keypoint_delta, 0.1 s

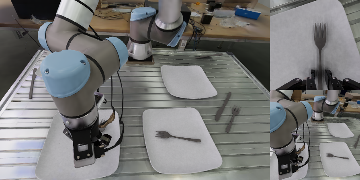R -103 465 200, 0 100 0, 97 0 -26, 24. Camera 483, 5 71 70, 100 -7 0

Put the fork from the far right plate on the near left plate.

R499496500504501497496501500
